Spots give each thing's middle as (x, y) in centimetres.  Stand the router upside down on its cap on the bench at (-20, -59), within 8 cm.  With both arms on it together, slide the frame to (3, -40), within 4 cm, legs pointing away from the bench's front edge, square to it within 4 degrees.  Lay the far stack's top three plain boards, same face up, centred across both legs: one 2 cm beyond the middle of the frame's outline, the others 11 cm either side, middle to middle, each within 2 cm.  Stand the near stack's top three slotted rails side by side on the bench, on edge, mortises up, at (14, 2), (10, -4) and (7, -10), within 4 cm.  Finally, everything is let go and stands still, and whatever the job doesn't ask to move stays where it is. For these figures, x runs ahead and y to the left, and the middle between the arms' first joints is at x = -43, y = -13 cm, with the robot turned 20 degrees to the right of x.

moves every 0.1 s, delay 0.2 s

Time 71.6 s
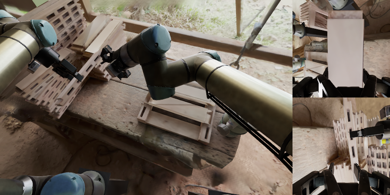C559 R449615355430563534448423536050 L417629347554581477426559532074

R484501499503495500500
R492500500
hold
hold
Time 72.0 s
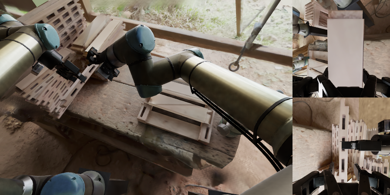C559 R438615354427561530443421524050 L420630346557579476427562530074

hold
R491508505
R482514509
R473522513
R470524515
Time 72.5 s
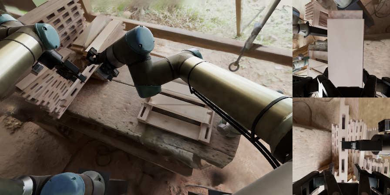C559 R436617355427561530444421524050 L420630347557579477427562530074

R473522513
R478518511
R488510506499500500460
R494505503499500500460
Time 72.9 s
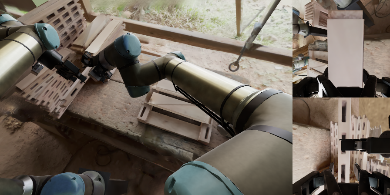C559 R426625361427561530443421524050 L420630347557579477427562530074

R498501500499500500460
R499501500500500500467
R499500500500500500473
R499500500500500500473
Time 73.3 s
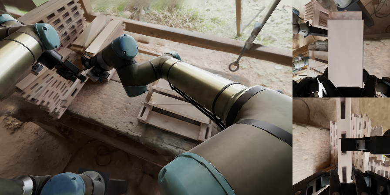C559 R424626361427562530443421525028 L420630347557579477427562530074

R499500500500500500473
L501500500500500500514
L501499500500500500514
L501499500500500500514
